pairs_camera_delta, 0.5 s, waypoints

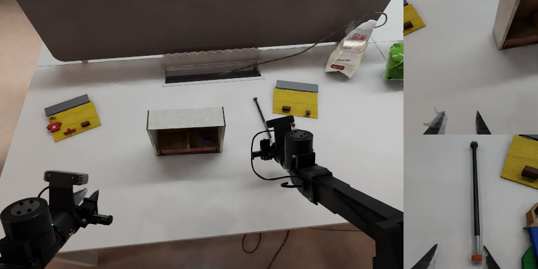R 214 17 793, -12 -37 92, 99 -15 7, 38. L -256 135 591, 12 -36 93, 99 12 -8, 25. Camera 748, 0 -51 -86

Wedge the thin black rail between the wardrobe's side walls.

R: position x=+15 y=-19 z=+18 rotation rx=-2.8 ry=-1.4 rz=-1.7 grip=-1 | L: position x=+0 y=+0 z=+0 rotation rx=-0.1 ry=+0.0 rz=+0.0 grip=+1
